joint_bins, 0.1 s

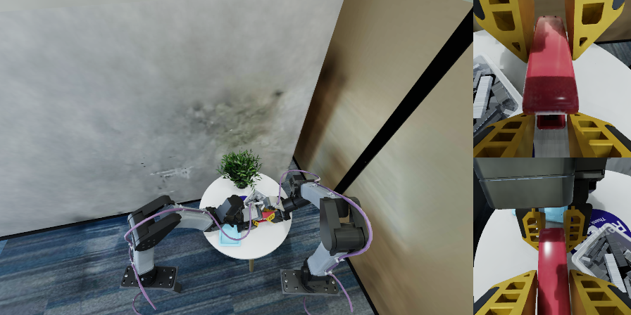R joints 5 97 53 -54 -52 -100, 234 -161 78, -16 78 -61, 98 19 0, 26. L joints -56 111 53 20 17 16, 226 -111 40, 17 -78 -60, -98 -18 -5, 26. Camera -110 -50 884, 64 3 -77, 3 -100 -2

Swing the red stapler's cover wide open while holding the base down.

122 130 131 124 133 122 65 128 128 128 129 128 128 40
